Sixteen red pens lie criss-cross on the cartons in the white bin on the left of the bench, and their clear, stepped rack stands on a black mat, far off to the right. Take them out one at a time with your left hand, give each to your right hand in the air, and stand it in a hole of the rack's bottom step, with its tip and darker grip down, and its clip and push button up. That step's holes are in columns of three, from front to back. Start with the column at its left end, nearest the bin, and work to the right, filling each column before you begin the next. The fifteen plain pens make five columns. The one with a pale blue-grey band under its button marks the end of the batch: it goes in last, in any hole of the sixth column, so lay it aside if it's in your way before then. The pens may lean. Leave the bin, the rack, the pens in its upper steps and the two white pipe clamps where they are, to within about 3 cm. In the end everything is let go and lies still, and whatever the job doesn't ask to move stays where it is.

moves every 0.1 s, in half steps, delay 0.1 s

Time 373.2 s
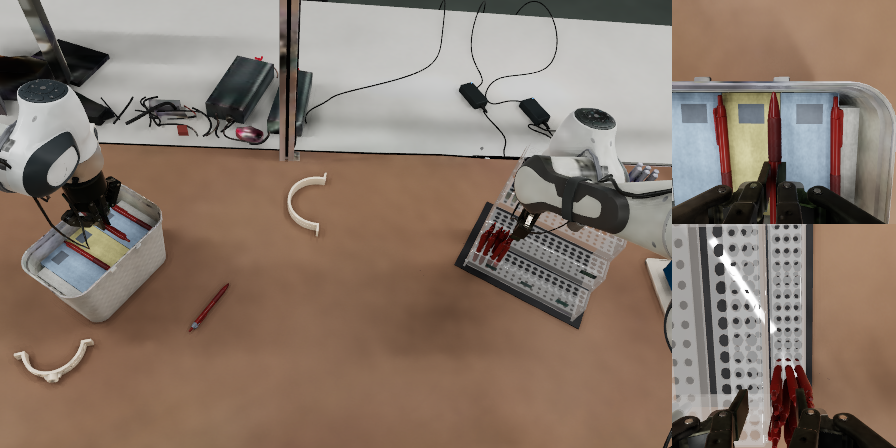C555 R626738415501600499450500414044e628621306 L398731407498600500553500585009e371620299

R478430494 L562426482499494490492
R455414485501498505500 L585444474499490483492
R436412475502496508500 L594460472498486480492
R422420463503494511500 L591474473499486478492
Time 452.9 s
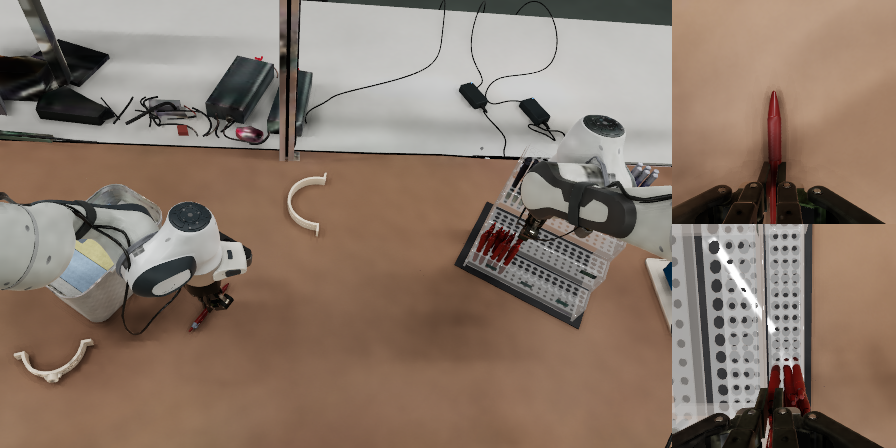C555 R629739413500600500450501414015e629620304 L452774382500600501586501449009e385636313

R501498498497500501523 L510406492496486495492
R500502493497500501511 L518402485495470490492
R495474492 L521416480493458484492
R491446492 L521434477491452483492
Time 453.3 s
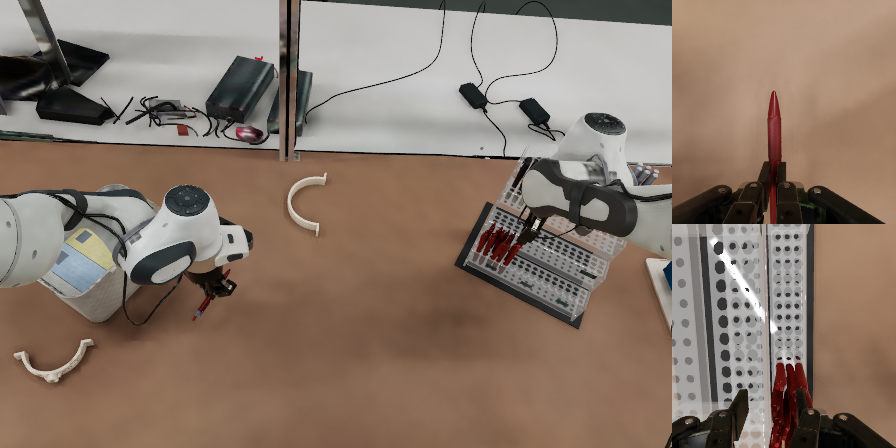C555 R629738414500600500449500414044e629620304 L455760384504600503591498459009e384630309

R471428487 L519450476490452482492
R450418479500498504500 L521460480490452482492
R446432477 L519470484490462485492
R431446470500494512500 L522470487491462483492
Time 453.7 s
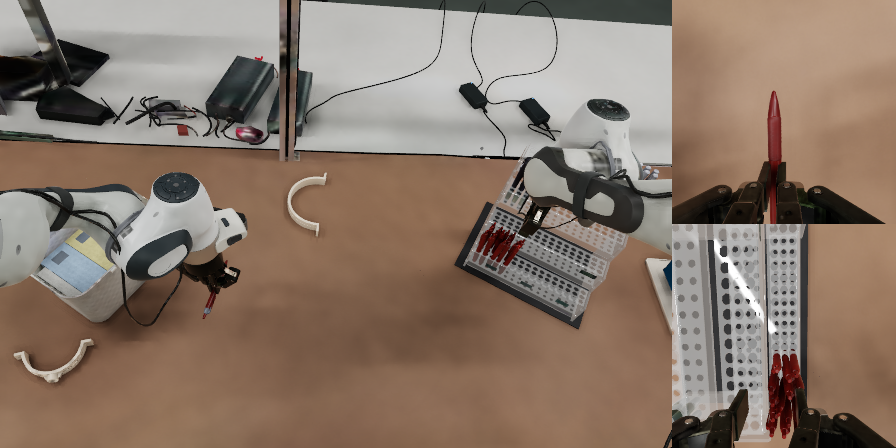C555 R625727413501600500450500413044e628618301 L458753382510600502598491481009e383627305

R422458467499492518500 L526468488491460483492
R426470467499492518500 L523470488493464484492
R422474463499488521500 L524468487490464485492
R415474458500484523500 L527466486490462482492
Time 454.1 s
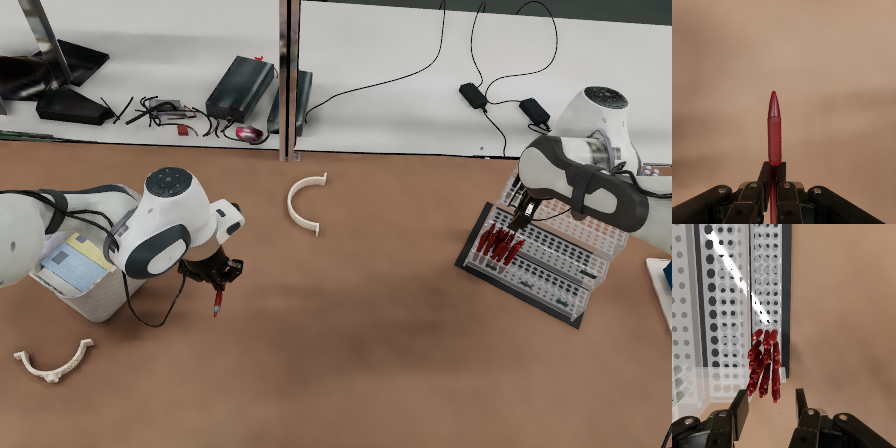C555 R615721411495600500452498412044e626615297 L461749382515599502599485499009e382625303

R424478459500484523500 L524468487490466485492
R422476455500484523500 L525468489490464485492
R418476453501482526500 L526466488489462484492
R425480457503484523500 L525470489489466484492
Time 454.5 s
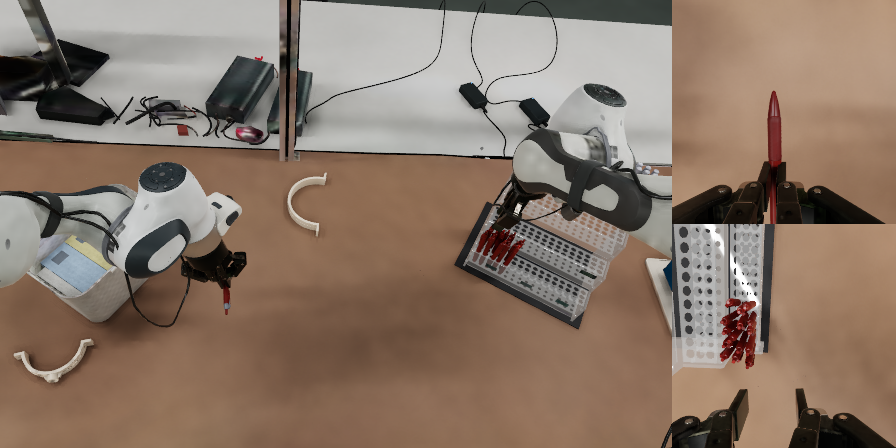C555 R605718408486599499458493409044e625614294 L464746381520598502597480515009e382624302

R424478456503484523500 L526468488489464484492
R417476455503484525500 L528466489488462481492
R427478458503486523500 L525470489489466484492
R424476456503486523500 L525468489487466483492
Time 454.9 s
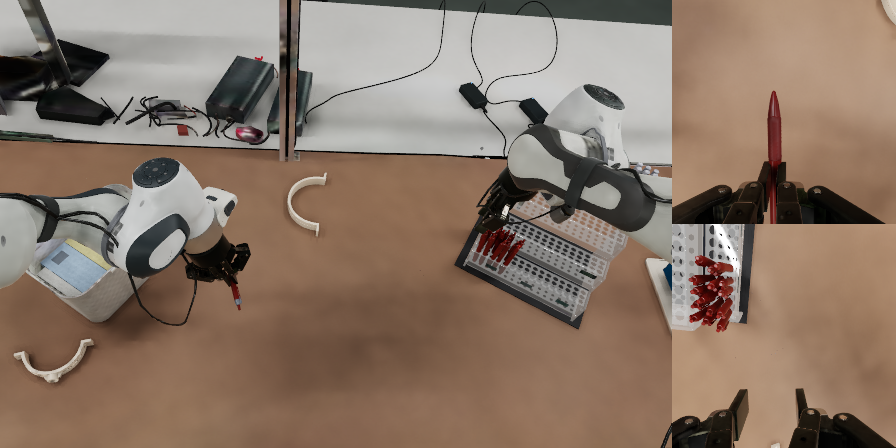C555 R591714404475597498466490407044e624613291 L468741381527596503590474535009e382623300

R421476457504484524500 L528466489485464482492
R429478459505486522500 L525468489487468483492
R424478459505486522500 L525468489486466485492
R423476458506486525500 L527466490484462484492
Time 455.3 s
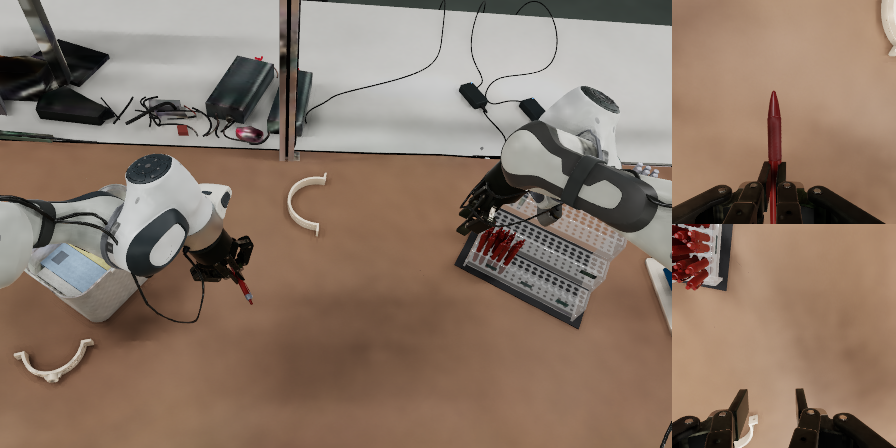C555 R580711400466594497473488405044e623611288 L471738381533594503581471551009e382622299

R429478462505486522500 L525468489486466485492
R428476461507486523500 L527468490484466484492
R423476461509486524500 L530466490483464482492
R433478464508488521500 L527470490484468484492
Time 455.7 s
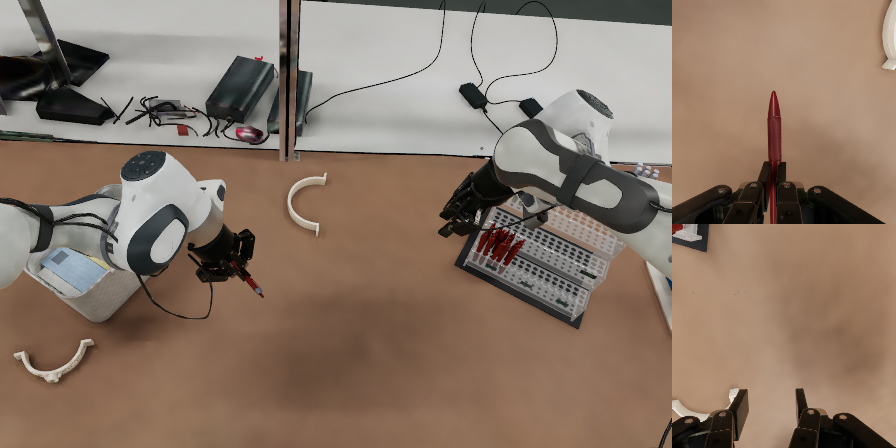C555 R568707396456590496481487403044e622611286 L475734380538592503568470566009e382621298

R429478462508490521500 L528468491484468484492
R426476465509490524500 L528466491483466482492
R435478468510490522500 L527468490484468484492
R432478469513490522500 L528466491481468484492
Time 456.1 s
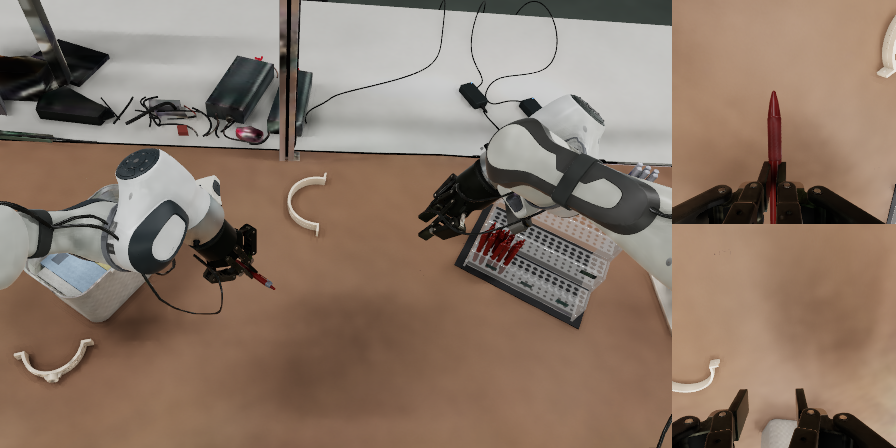C555 R557703391448585495488486402044e621610284 L478730380544590503555471579009e382620297

R428478468512490523500 L528464491480466483492
R435480473511492521500 L526468492481468484492
R431480470513492522500 L529464494481468481492
R427478470514492523500 L532462494479466480492
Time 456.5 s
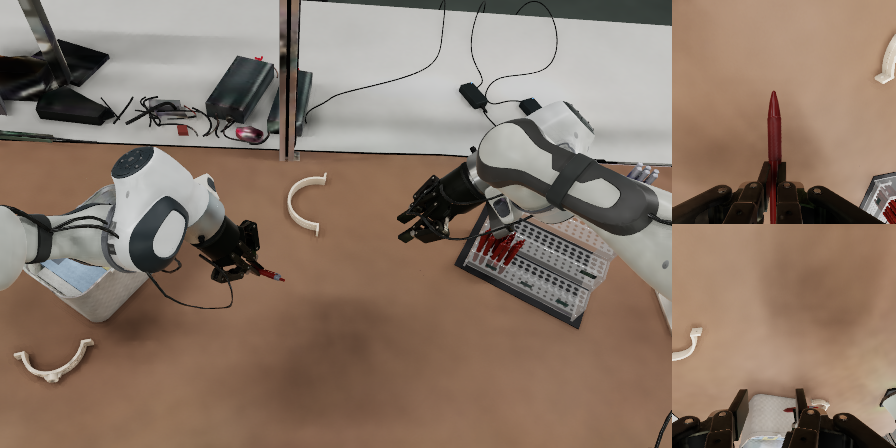C555 R546700388440579494495488401044e620610282 L481726379549587503539475588009e382619296

R437482474514494520500 L529466494480470483492
R434484474514494520500 L529464494480468483492
R429484474514494523500 L533462496478466482492
R437488476514496520500 L530464497480470483492
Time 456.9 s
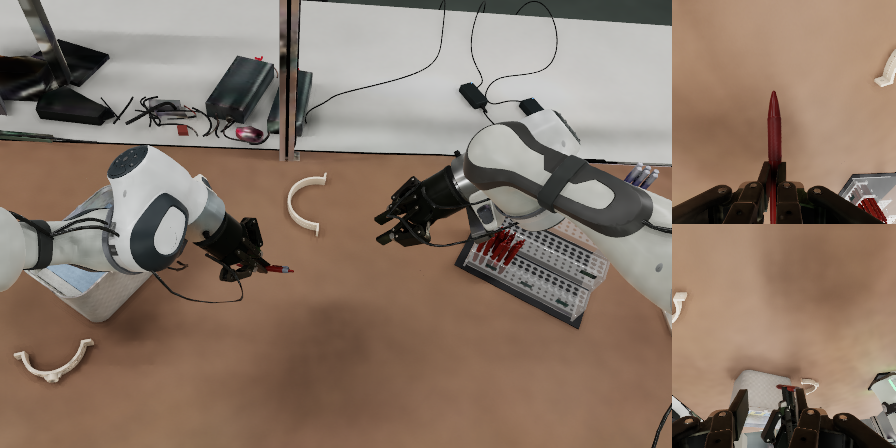C555 R534696384432573493501492400044e619609281 L485723379554584504523481596009e382619295

R435494477512496519500 L533462496478470482492
R427498477513498517500 L535460496476468481492
R436502482511498516500 L534462497478472482492
R434516486509500512500 L543454498480474483492
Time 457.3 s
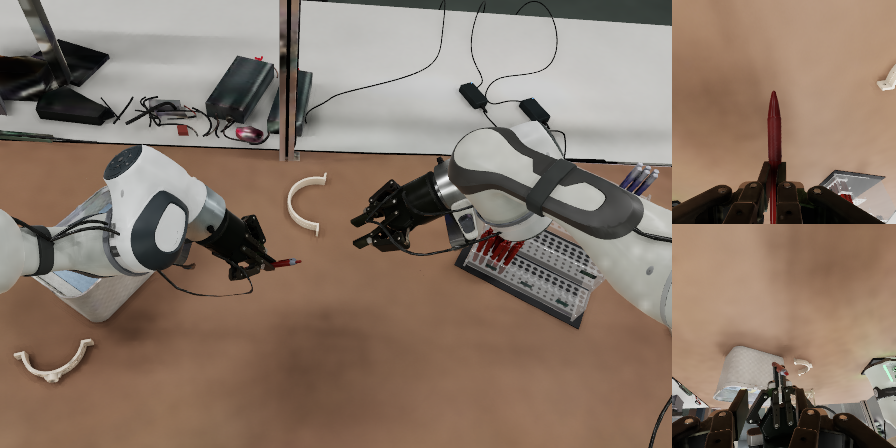C555 R522694380426567493506496400044e617610281 L488719378558581504507490599009e382618294

R438526491507502509500 L547448500480478483492
R441532497506502506500 L551446500481480484492
R447538503504502505500 L542456500487486487492
R455540508504504505500 L531468500490492489492
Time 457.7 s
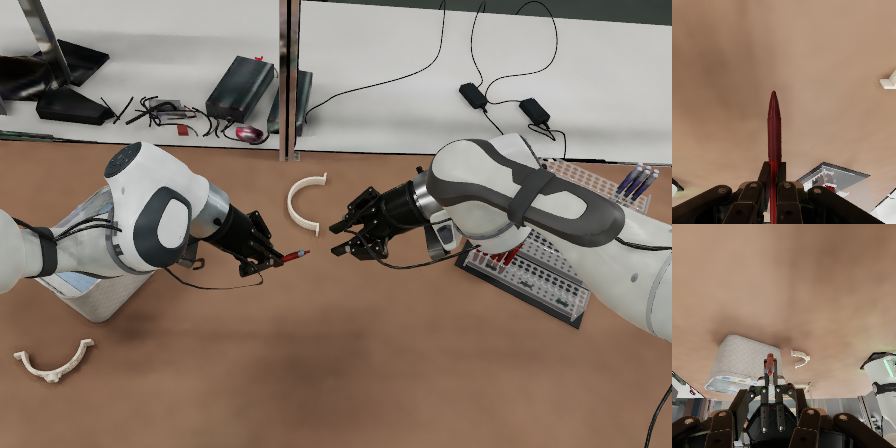C555 R514696376425566494507498400044e615610281 L493714378561579504497497600009e382618293

R463536515504504505500 L522478499493496491492
R470530519504504505500 L516484500495498492492
R477522519503504507500 L514484499495498492492
R478518522503504507500 L514484499495498492492
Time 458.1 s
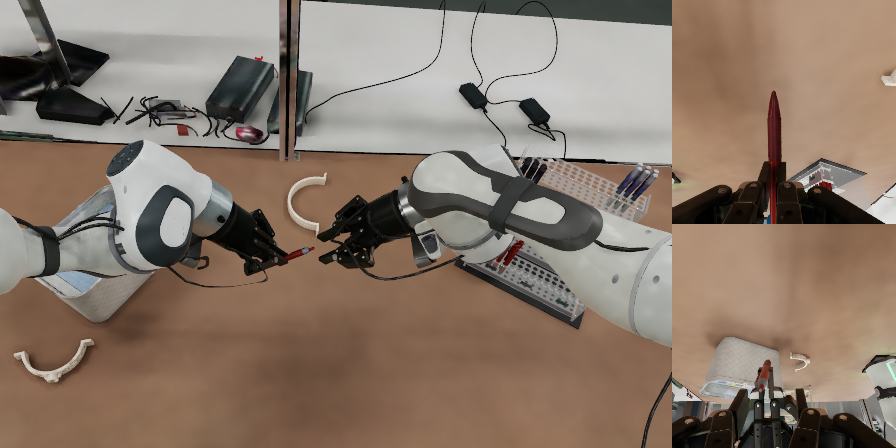C555 R510701375425566494506498400044e614611283 L494713378562578505495498600009e383618293

R478516522503502507500 L513486498497500493492
R476518521504502505500 L510490499
R473518521504502505500 L505496499
R474518520504504505500
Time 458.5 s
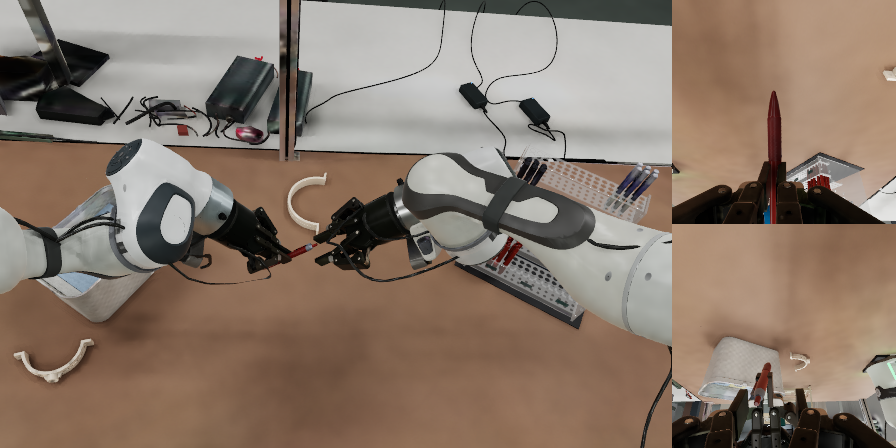C555 R508702376425566494506498400044e613612285 L495711378564577504494500600009e383618293

R479516520504504505500
R484512519504504505500
R488508521503504507500
R490506520503504507500
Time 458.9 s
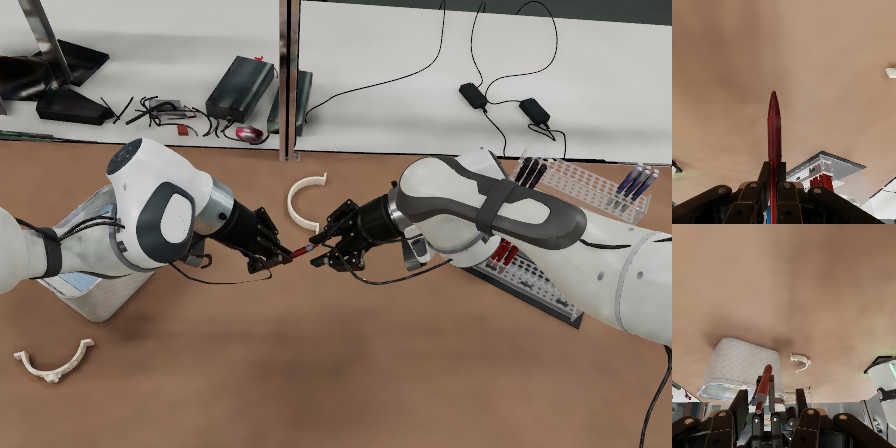C555 R507703375425566494506498400044e613612286 L495711378564577504495500600009e383618293

R490506520503504507500
R490506520504502505500
R492508516
R493506512
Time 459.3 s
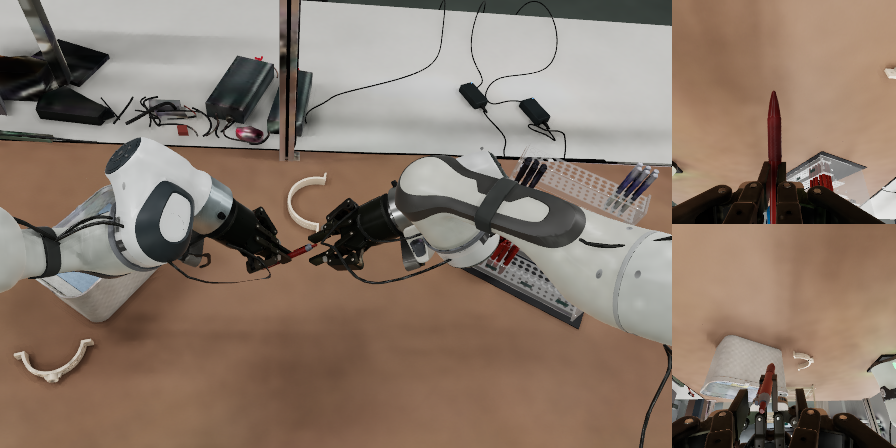C555 R506704377424565496505499400044e612612287 L495711378564577504495500600009e382618293

R496502507
hold
R502496501
R503496499
